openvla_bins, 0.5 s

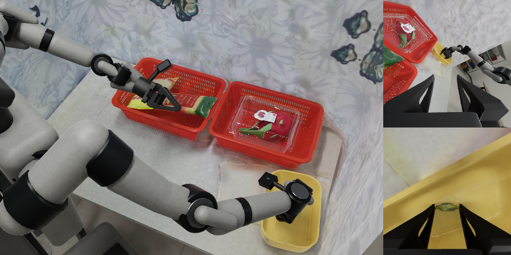R 279 255 1171, -9 56 83, 65 -59 47, 52. L -46 -59 1144, 86 51 -6, -11 6 -99, 49. Camera 1101, 0 -61 -79

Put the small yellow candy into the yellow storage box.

129 119 117 128 128 127 183 128 128 128 128 128 128 141
